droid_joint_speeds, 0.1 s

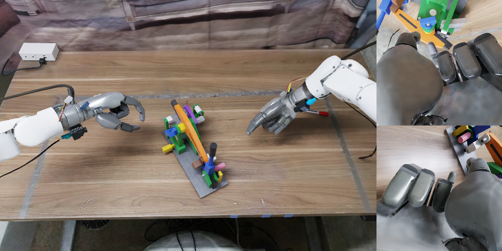R joints 19 -42 -99 -51 47 -18 64, 538 -179 113, -64 70 -32, -36 9 93, 28, tips -42 -142 236, -41 -183 236, -14 -141 137, 7 -140 130, 21 -146 122. L joints -16 69 106 -82 -22 -41 0, 526 155 184, -22 -65 -73, 96 -28 -4, 20, tips -57 155 217, -58 184 218, -25 149 131, -6 151 126, 10 156 118. Camera 37 28 877, 57 -1 -82, -3 -100 0

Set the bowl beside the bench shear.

[0.13, -0.09, -0.09, -0.17, -0.23, 0.08, -0.25, 0.71, 0.000, 0.000, 0.000, 0.000, 0.000, 0.000, 0.000, 0.000, 0.000, 0.000, 0.000, 0.000, 0.000, 0.000, 0.000, 0.07, 0.18, 0.03, -0.05, -0.07, 0.16, 0.23, 0.79, 0.000, 0.000, 0.000, 0.000, 0.000, 0.000, 0.000, 0.000, 0.000, 0.000, 0.000, 0.000, 0.000, 0.000, 0.000]
